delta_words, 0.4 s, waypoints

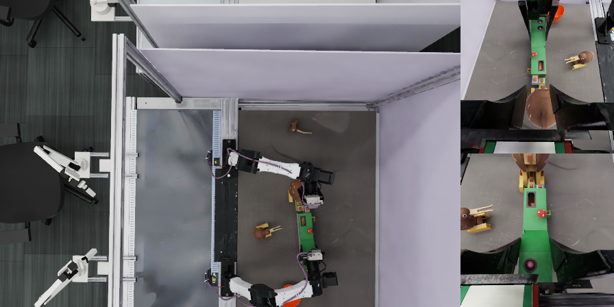R 333 1893 -411, -6 51 86, 100 -2 8, 64. L 318 1799 -190, 6 45 -89, -100 -1 -8, 48. Camera 2009, -3 100 2, 100 3 0

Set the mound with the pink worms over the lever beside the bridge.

R down 7 tipnear 1 close 41 L right 0 tipaway 0 open 1
